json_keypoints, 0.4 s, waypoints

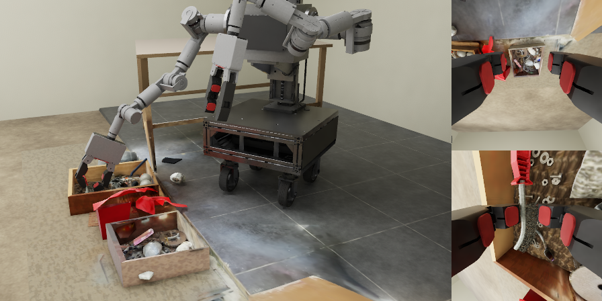R 575 -762 36, 38 -30 -88, -71 52 -48, 12. L 596 30 545, 20 -14 -97, 63 78 2, 106. Base. Camera 1878 841 949, -81 -48 -34, -51 86 0
{"right": {"points": [529.5, -726.3, 141.3, 586.2, -770.4, 43.8, 563.5, -753.9, 28.4]}, "left": {"points": [572.3, 46.3, 661.6, 635.6, 78.5, 546.1, 556.1, -19.2, 544.0]}, "base": [0.0, 0.0, 0.000]}

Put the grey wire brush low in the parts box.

{"right": {"points": [533.7, -732.2, 149.9, 601.5, -785.7, 60.9, 558.1, -753.7, 30.3]}, "left": {"points": [572.3, 46.4, 661.6, 635.6, 78.7, 546.2, 556.1, -19.1, 544.1]}}
